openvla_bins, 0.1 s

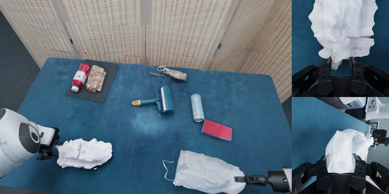R 386 345 696, -88 19 45, -48 -46 -75, 46. L -412 244 778, 15 56 82, -9 83 -55, 34. Camera 853, 0 -52 -85

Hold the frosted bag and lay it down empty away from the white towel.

129 130 130 128 128 127 34 125 130 127 128 128 128 0
